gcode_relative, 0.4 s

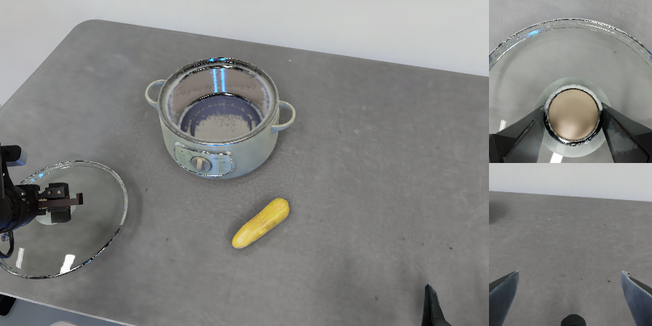R 237 -270 118, 95 17 -25, 17 -99 -2, 87. L 243 383 94, 50 17 -85, 33 -95 0, 45. Camera 65 1 604, 54 13 -83, 23 -97 0

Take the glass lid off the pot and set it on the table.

T2 G91 G1 X5.1 Y0.5 Z-32.0 A1.1 B-3.0 C-0.2 S0.0
